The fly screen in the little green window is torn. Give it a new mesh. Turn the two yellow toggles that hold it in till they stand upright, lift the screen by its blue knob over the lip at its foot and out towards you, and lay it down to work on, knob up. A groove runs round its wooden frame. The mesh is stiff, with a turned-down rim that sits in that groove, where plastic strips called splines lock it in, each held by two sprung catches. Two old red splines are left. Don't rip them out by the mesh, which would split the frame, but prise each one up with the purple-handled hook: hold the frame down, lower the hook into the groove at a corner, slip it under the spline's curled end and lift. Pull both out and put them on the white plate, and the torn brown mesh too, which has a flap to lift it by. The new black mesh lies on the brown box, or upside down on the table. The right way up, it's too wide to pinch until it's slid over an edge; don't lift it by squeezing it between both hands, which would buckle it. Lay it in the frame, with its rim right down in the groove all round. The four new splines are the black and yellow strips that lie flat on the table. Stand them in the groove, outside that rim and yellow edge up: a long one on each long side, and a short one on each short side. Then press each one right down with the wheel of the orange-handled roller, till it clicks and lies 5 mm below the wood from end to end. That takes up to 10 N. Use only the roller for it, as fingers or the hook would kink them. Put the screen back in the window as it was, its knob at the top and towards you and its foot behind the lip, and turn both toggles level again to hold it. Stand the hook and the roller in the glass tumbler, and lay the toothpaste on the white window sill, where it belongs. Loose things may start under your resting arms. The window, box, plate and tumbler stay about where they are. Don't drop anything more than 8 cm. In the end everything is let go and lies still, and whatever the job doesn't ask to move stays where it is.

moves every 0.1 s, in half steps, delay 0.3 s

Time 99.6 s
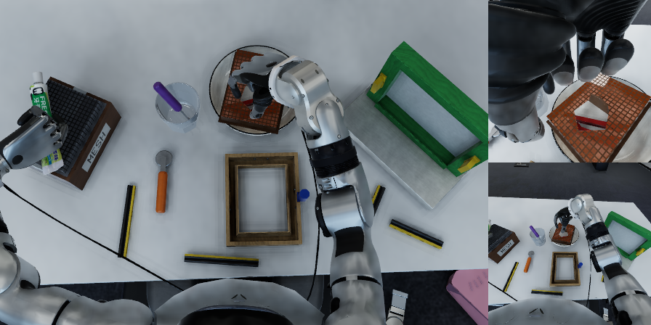C575 R503701327480588457561477424043e538679282 L417708326483558579597496524027e422674260

R514494457501454504505
R507496481499478504500 Le499490504
R505500495498496504500 Le499490504
hold
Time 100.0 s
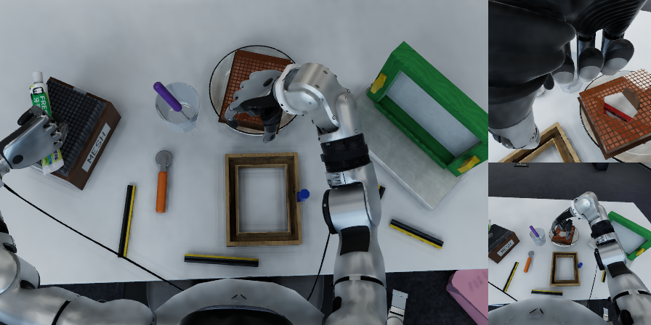C575 R505699317499588453586476455051e539678282 L417708326482558579597496525027e422674260

hold
hold
hold
hold
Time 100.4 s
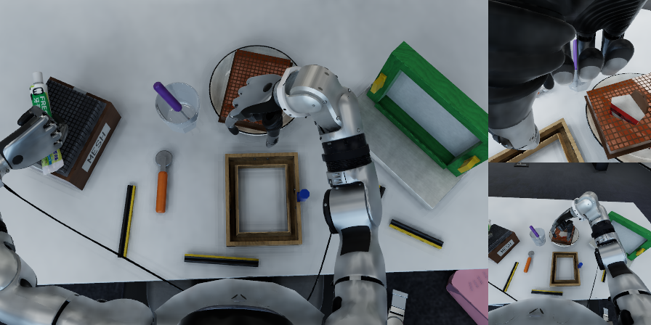C575 R506699316500588453587477457051e540678282 L417708326482558579597496525027e422673260

hold
hold
hold
L498484500
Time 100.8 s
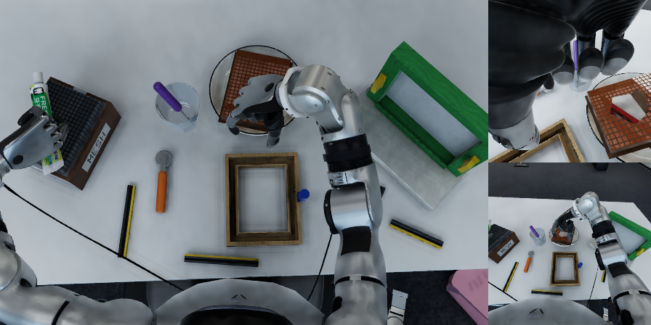C575 R506699316499588452587477457051e540678282 L417708326482558579597496524027e422673260

L498468500
L502454502
L504452502
L506468503
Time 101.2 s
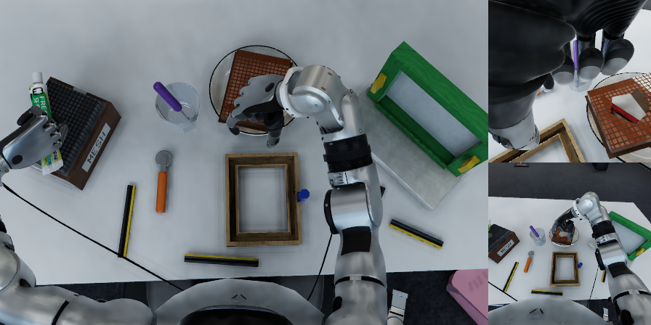C575 R506699316499588452587477457051e540678282 L417706325482559579597497525027e421672259

L504482502
L501490504
L499490504
L499490504
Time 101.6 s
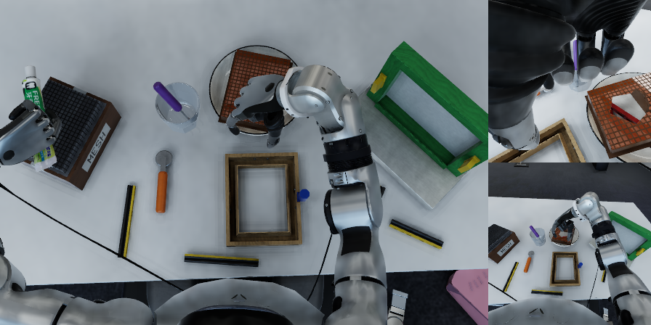C575 R506699316499588452587477457051e540678282 L417702325482559578597497524027e420668258

L500492502
L500494502
L500496502
hold
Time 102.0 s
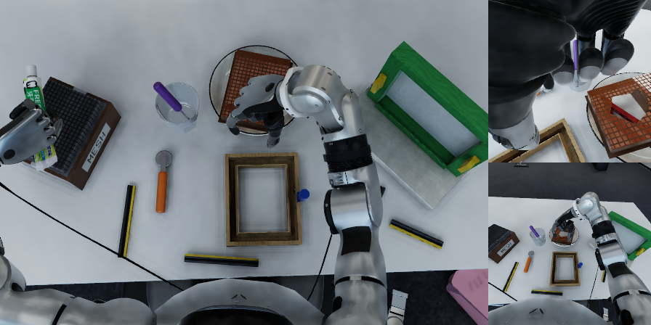C575 R506699316499588452587477457051e540678282 L417701326482559579597496524027e420668258

hold
hold
hold
L530500490497504496490
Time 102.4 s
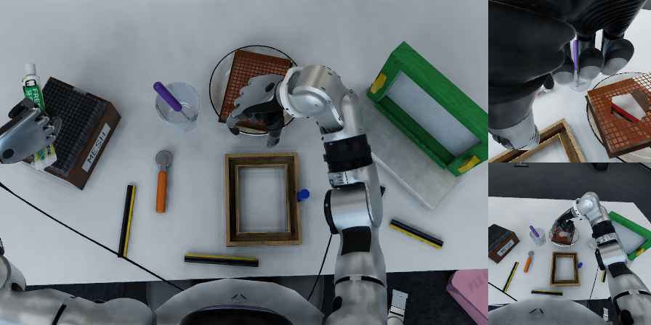C575 R506699316499588452587477457051e540678282 L417700326483558579597496524027e420668258

L557498479491508489490
L572498477490512485490
L577498480490512483490
L577500478488512484490
L570500477490512487490
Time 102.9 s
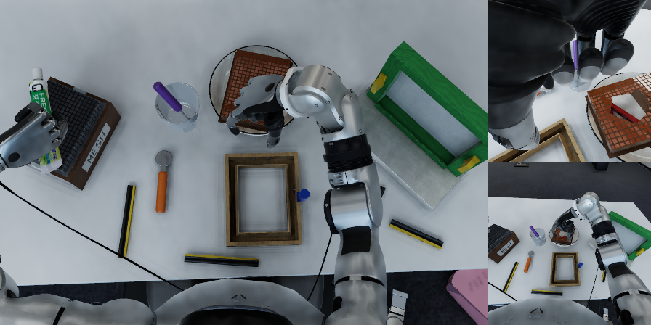C575 R506699316499588452587477457051e540678282 L424700323488562578597493521027e419666255

L573500477490514487490
L576502475488514486490
L570502477487512488490
L572504475487514490490
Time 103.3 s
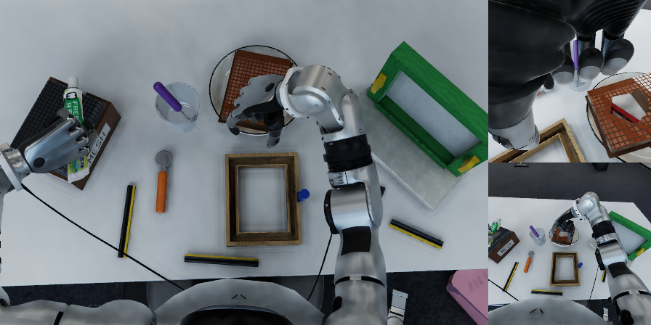C575 R506699316499588452587477457051e540678282 L435700319498567574598486515027e418663252

L574506473487514490490
L570506475487514492490
L572504477489516493490
L576506475487518494490
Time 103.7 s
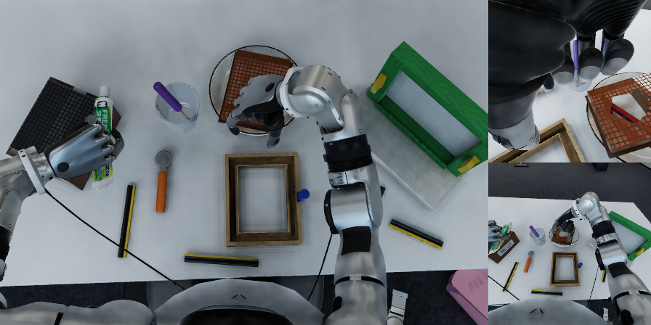C575 R506699316499588452587477457051e540678282 L448700315508572569598481508027e418663252

L573508477489518495490
L574510475489520495490
L578512476489522495490
L572512477488520496490
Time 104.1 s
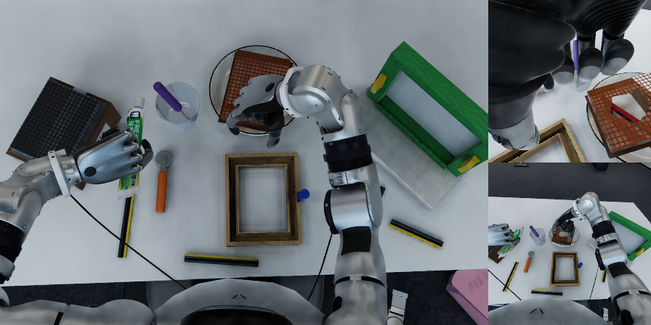C575 R506699316499588452587477457051e540678282 L460701311516576563598479501027e419664253

L572516475488520498490
L574520471488522500490
L570518473488522500490
L568520474490524503490
